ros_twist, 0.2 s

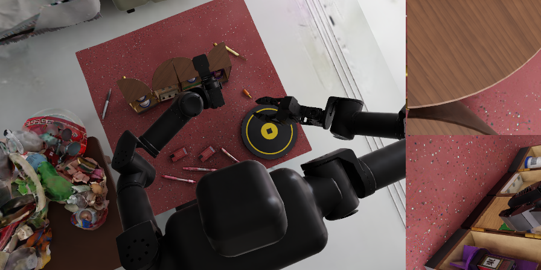R 305 -251 143, 53 63 -57, 76 -64 0, 39. L 457 -97 129, 34 -3 -94, -5 -100 1, 25. Camera 138 42 1349, 12 -5 -99, -38 -92 0

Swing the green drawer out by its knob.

right_twist: {linear: {x: 0.000, y: 0.000, z: 0.000}, angular: {x: 0.00, y: 0.00, z: 0.00}}
right_gripper: {position: 0.039}
left_twist: {linear: {x: 0.026, y: -0.002, z: -0.066}, angular: {x: -0.01, y: 0.02, z: 0.01}}
left_gripper: {position: 0.022}
